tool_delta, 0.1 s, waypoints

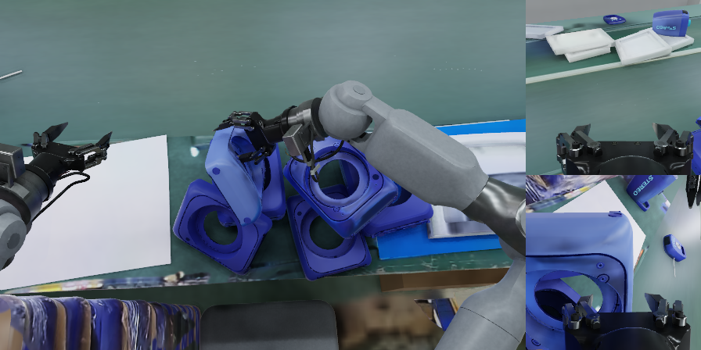R -84 835 349, -78 62 4, -46 -63 62, 74. L -338 733 338, 15 59 79, 98 2 -20, 88. Camera 1045, 0 95 32, 100 0 0

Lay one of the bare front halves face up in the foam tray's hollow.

R498499507500500500499
